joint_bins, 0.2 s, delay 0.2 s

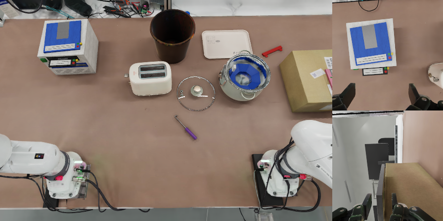R joints -65 41 -18 -119 92 77 -67, 346 -967 142, 96 26 -1, -1 0 -100, 36. L joints -3 -1 -3 -87 3 93 -3, 572 491 513, 12 4 -99, -3 -100 -4, 85. Camera -94 17 1061, 35 0 -94, -1 -100 -1

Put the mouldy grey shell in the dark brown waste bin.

127 128 129 128 128 128 127 1 128 128 128 128 128 128 128 255
